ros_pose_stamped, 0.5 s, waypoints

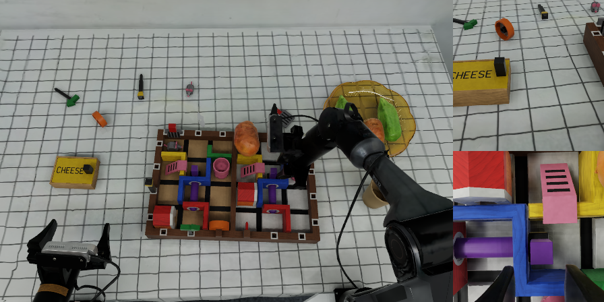R 301 -157 105, 1 33 -94, 100 -8 -2, 30. L 172 281 132, 93 -8 -37, -11 -99 -5, 102. Camera 0 -2 866, 42 -3 -91, -4 -100 2
right_pose: {position: {x: 0.3011, y: -0.1572, z: 0.1045}, orientation: {x: -0.726, y: -0.667, z: -0.116, w: 0.120}}
right_gripper: {position: 0.0297}
left_pose: {position: {x: 0.1717, y: 0.2812, z: 0.1321}, orientation: {x: 0.825, y: -0.059, z: 0.562, w: 0.009}}
left_gripper: {position: 0.1016}

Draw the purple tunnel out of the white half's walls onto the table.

right_pose: {position: {x: 0.3012, y: -0.1537, z: 0.1061}, orientation: {x: -0.718, y: -0.674, z: -0.127, w: 0.121}}
right_gripper: {position: 0.0293}
left_pose: {position: {x: 0.1717, y: 0.2811, z: 0.1322}, orientation: {x: 0.825, y: -0.059, z: 0.563, w: 0.009}}
